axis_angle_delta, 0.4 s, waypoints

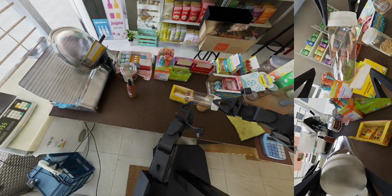R 357 44 279, 54 70 -47, 12 -61 -78, 72. L 339 156 238, 75 -66 2, -29 -36 -89, 98. Camera 154 397 755, 43 -1 -90, 1 -100 2

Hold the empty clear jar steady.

right position: 0.0 0.0 0.0; rotation: -0.44 -0.23 0.87 0.5; gripper: 3.2
left position: 0.2 -0.9 0.4; rotation: -0.96 -0.16 -0.22 1.0; gripper: 10.0
